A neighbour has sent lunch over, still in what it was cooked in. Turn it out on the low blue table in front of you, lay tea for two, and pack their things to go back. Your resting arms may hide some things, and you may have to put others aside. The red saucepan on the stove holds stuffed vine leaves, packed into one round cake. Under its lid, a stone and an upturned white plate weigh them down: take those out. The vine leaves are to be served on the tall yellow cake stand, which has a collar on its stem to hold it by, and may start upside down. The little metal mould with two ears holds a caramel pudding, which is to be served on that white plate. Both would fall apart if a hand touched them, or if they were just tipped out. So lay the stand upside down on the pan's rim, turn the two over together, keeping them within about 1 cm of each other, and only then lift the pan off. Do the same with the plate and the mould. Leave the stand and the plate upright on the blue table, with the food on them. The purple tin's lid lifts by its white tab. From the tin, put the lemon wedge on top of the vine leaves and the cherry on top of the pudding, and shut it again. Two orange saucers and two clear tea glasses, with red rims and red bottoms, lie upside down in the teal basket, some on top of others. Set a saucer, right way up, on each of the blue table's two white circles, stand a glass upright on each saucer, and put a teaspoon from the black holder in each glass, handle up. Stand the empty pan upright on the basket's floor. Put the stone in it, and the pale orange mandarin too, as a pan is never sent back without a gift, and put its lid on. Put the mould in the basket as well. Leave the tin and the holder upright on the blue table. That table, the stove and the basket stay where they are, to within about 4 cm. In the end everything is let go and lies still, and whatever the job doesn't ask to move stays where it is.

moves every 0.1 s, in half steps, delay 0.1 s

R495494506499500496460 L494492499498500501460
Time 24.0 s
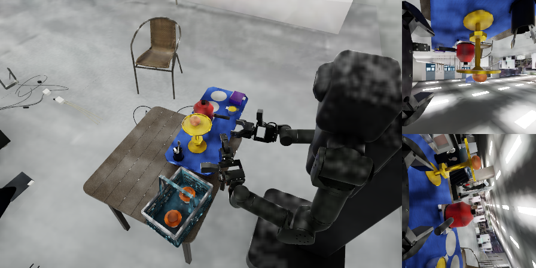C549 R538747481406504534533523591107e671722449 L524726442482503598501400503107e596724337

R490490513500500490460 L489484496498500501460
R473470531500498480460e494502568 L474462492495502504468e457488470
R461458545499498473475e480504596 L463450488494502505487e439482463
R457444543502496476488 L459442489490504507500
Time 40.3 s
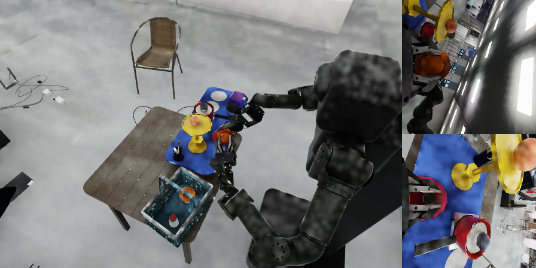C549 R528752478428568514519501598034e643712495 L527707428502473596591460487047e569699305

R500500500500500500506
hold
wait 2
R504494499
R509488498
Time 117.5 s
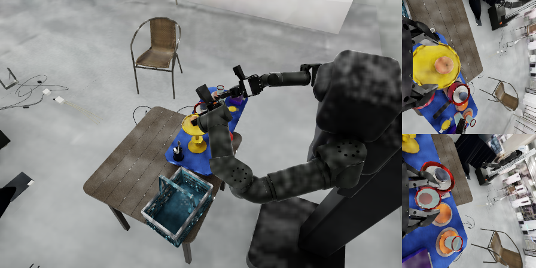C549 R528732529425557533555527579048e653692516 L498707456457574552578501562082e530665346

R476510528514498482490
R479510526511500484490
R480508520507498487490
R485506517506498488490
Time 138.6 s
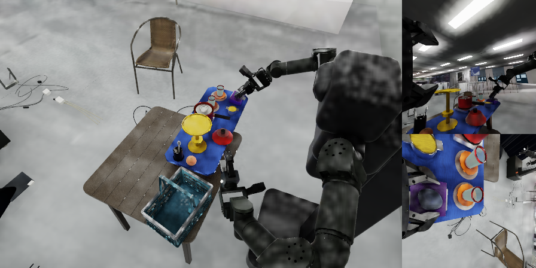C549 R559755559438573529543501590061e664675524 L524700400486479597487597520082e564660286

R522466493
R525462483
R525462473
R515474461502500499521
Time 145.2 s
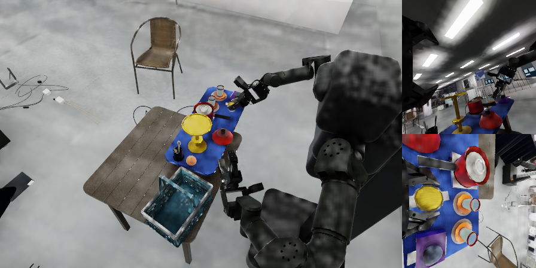C549 R545747522436571528541500591058e658684521 L524700401483470594461590522082e563664287

R476454445500482500490 L510510507505492519500
R475454444500482500490 L509510506505492519500
R474454439500482503490 L510508507505494519500
R474456439500484503490 L509508506505492519500
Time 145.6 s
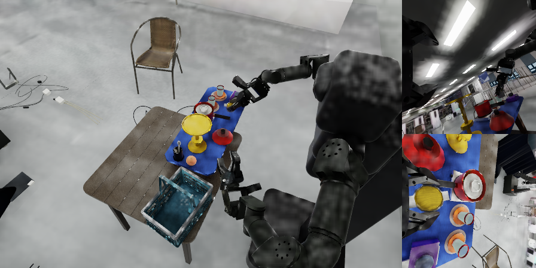C549 R541739513433571521530500595058e655683521 L525701402482464592448583522082e562667289

R484472459500490500490 L505508504501494512500
R484470459500490500490 L508510504501496512500
R484464449500486500490 L505508504503494518500
R479454436500482503490 L509510506505492519500
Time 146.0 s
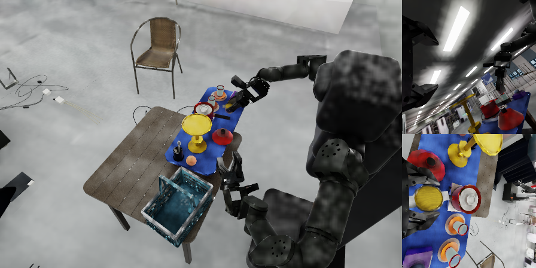C549 R538733503432572515522500598058e651684521 L526701402483460590437575521082e561670291

R485470461500490503490 L506508505504496512500
R487470460498490501490 L506508505504496512500
R488466448500486500490 L506506505503492518500
R484454437500482503490 L510510507503492520500
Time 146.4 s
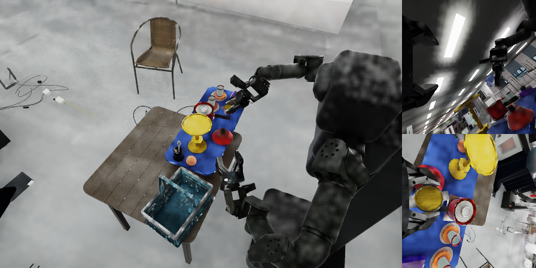C549 R535726494431572509513500599058e646684521 L527702403483455588428566520082e560675293

R491470459500490503490 L506510505501496512500
R491470459500490500490e473510491 L505510504503496510500
R490466447500486500490e462510489 L505506504503492518500
R484454437500484503490 L509508508503492520500
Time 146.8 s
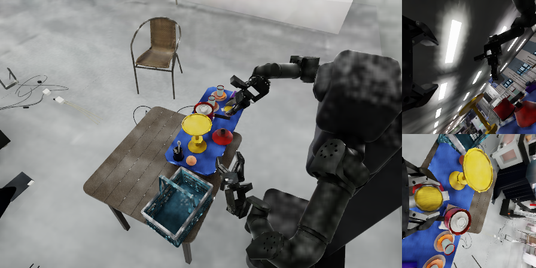C549 R534720484430572502503500600058e640685520 L527702404485451586419556518082e559679296

R490468460500490503490 L506508505501496512500
R490470457498490501490 L506510505504496512500
R490466447500486500490 L506508505505492519500
R487456437498484501490 L509508508505492519500
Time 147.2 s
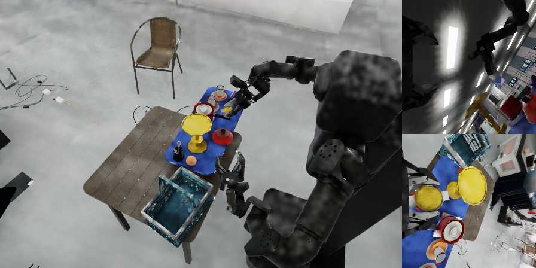C549 R532712473430571495493500600058e632685518 L529703405488447584411544514082e559683299

R490470460500490500490 L505508504501496512500
R490470460501490502490 L506508505501496512500
R490466447500486500490 L506508505503492518500
R489458436498484501490 L508510507505492519500
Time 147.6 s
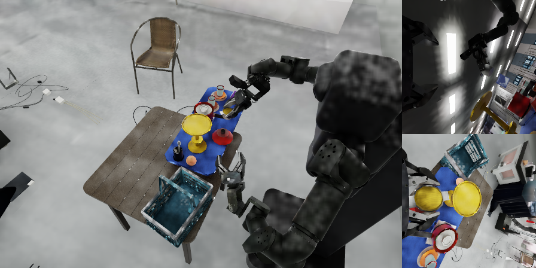C549 R530707465431571490486500599058e625684516 L529704405490444582407534511082e558687302

R491470462501490502490 L506508505503496513500
R494478469500492500490 L504506505501496512500e512524509
R494480469500492500490 L504504505502494516500e514528512
R494478462498490501490 L504506505505492516500
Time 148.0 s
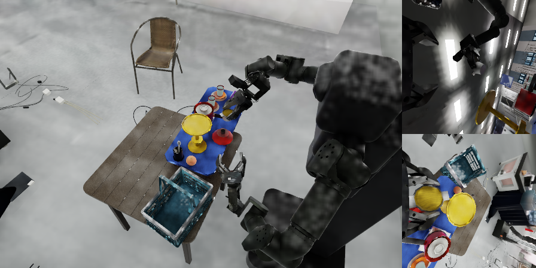C549 R529701457432571485479500598058e618682514 L530704406493442581403523508082e559691306

R495478464500490500490 L505506506506492518500
R495472454500488500490 L506502511505490524500
R493466442500484500490 L505500516505488529500
R496470435500482500490 L504494522505490524500e515534526
